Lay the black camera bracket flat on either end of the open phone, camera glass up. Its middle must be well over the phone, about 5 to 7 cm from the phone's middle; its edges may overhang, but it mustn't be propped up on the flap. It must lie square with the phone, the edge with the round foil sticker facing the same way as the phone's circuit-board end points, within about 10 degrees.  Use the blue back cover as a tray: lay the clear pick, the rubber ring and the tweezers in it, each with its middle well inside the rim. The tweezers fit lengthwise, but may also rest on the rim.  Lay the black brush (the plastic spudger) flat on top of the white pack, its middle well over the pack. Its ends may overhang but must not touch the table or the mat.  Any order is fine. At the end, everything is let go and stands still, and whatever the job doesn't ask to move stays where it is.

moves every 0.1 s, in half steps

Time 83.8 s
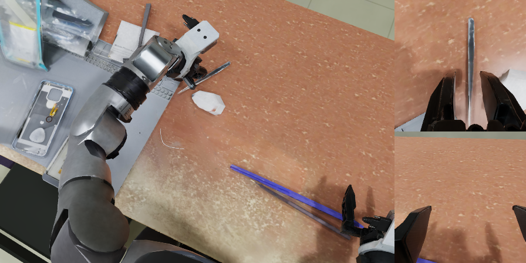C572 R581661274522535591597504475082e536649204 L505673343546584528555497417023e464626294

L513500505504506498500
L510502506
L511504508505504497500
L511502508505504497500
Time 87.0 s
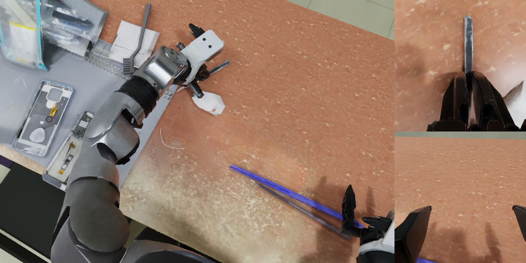C572 R581661274522535591597504475082e536649204 L508681345548582530554500416006e468629293

L497510490495500503495
L498504492
L499498494
L499490494
L498482496
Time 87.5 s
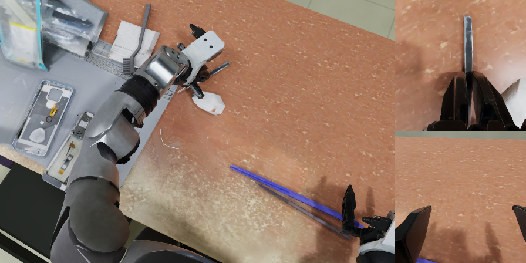C572 R581661274522535591597504475082e536649204 L508681344547584528553499416006e468629293

L498466501
L500452504
L504458509505500497495
L508468512506500495495
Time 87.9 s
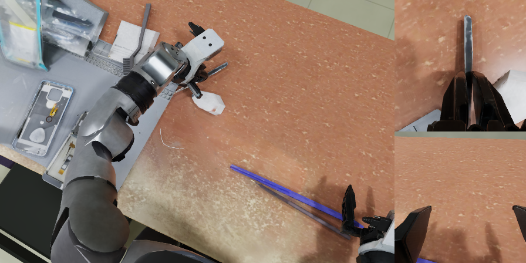C572 R581661274522535591597504475082e536649204 L507678342545586526553497416006e466628294

L509476513506500495495
L507476514506500495495
L507478514506500495495
L507478514506500495495
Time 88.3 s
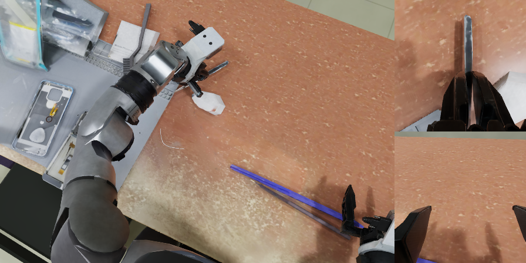C572 R581661274522535591597504475082e536649204 L507677343545585526554498416006e466627294

L505482511506500495495
L504488507
L502494504
hold
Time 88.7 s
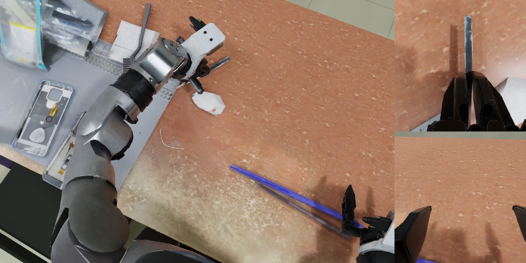C572 R581661274522535591597504475082e536649204 L508675344547584528553498415006e466627294

hold
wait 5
L493482499
L486464498500498500495
L463460489498492501495
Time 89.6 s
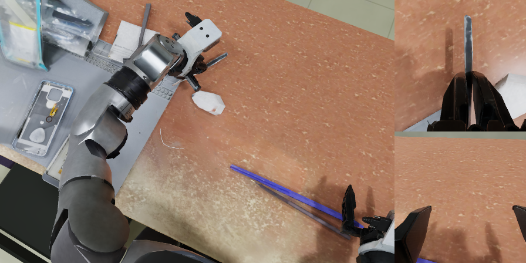C572 R581661274522535591597504475082e536649204 L505671344547583530554499416006e463626294

L446466482498488501495
L433476477498486501495
L434478479499486498495
L430484481500486496495
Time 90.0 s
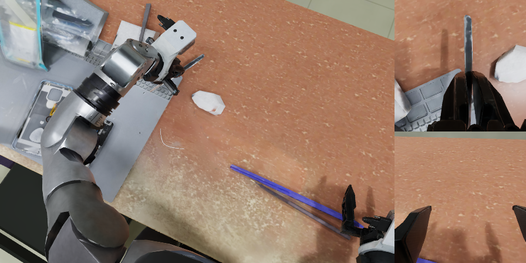C572 R581661274522535591597504475082e536649204 L492669340542585532562499421006e452626290

L429488483500486496495
L430488485503484496495
L429488488503484496495
L427488487503484496495
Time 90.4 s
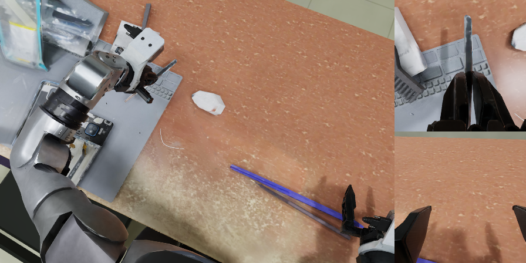C572 R581661274522535591597504475082e536649204 L478669336539585536569499428006e442626284

L426488490503484496495
L426486490504484496495
L426486490504484496495
L426486490505484497495
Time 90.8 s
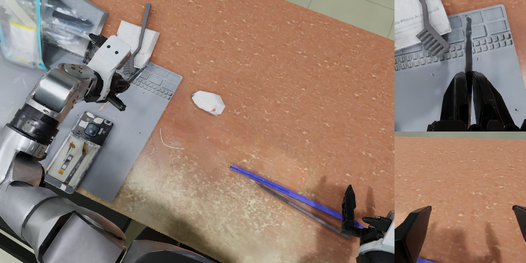C572 R581661274522535591597504475082e536649204 L464669333536585539576498435006e434624276

L425486492505484497495
L422486491504482498495
L420486492504482498495
L416488492504482498495
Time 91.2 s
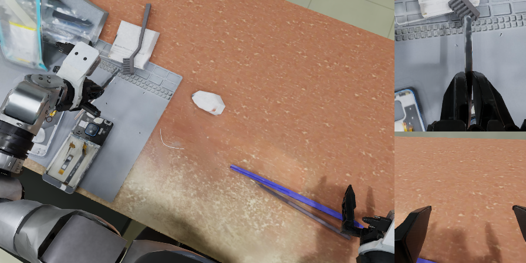C572 R581661274522535591597504475082e536649204 L451668330532584543582498442006e429622269

L413490491504482498495e482496464
L411490491504482500495e486498467
L409494487503480501495
L405496484501480502495
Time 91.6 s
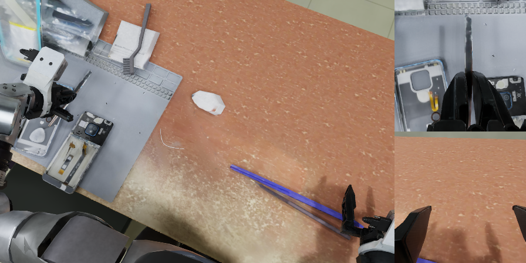C572 R581661274522535591597504475082e536649204 L437667327529584547587498450006e426621264

L407498483501480502495
L409508482501482502495
L413516482501482502495
L437516484499486503495
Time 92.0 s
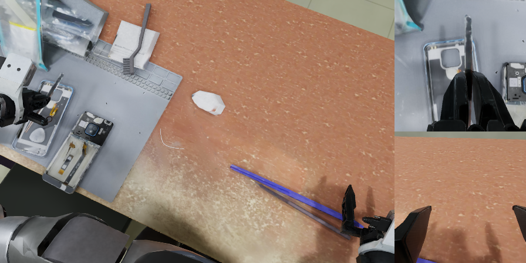C572 R581661274522535591597504475082e536649204 L425668326525583550591498458006e425621261

L451526486499490503495
L462536485496492502495
L463544483495492503495
L467538483495494503495
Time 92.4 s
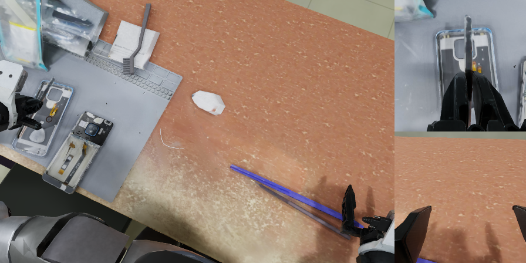C572 R581661274522535591597504475082e536649204 L420672325523582552592498462006e426623261

L473526482495494503495
L479524484495496503495
L485524487
L485526487495496503495
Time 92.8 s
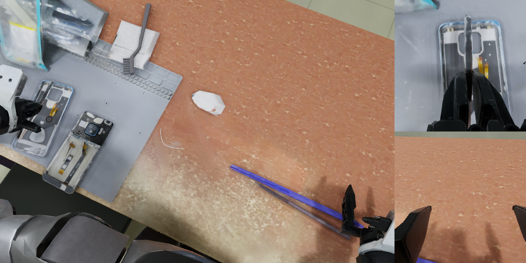C572 R581661274522535591597504475082e536649204 L418675325523582552593498462006e426624262

L486526485495496503495
L486526485495496503495
L484526486
L484520486
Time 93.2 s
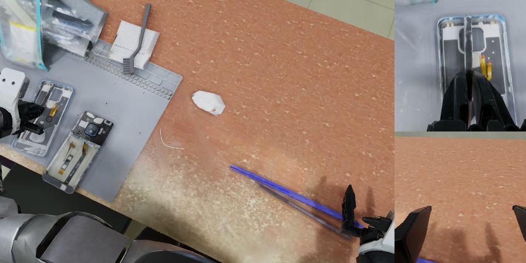C572 R581661274522535591597504475082e536649204 L418678325523582552593498463006e427626262

L486516485
L488510486
L488510486
L488508486
L488508486
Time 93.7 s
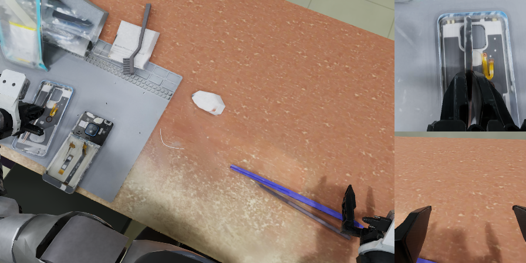C572 R581661274522535591597504475082e536649204 L418679324522583552593498463006e427626262

L490506489
L492504493
L496504496
L498502496
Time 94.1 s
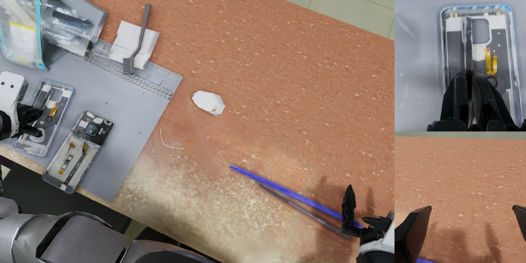C572 R581661274522535591597504475082e536649204 L417680323521583551593498464006e427626262

hold
hold
hold
hold
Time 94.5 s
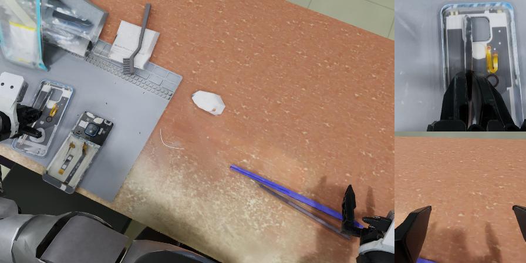C572 R581661274522535591597504475082e536649204 L416680323521584551593498464006e427626262

L501500502502502499514
L501500502502502499508
hold
hold
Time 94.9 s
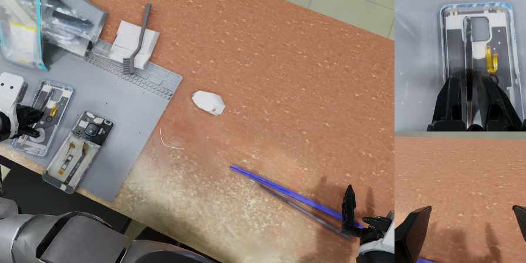C572 R581661274522535591597504475082e536649204 L416680323521583551593498463014e427626262

hold
hold
hold
L500490500
L500480500
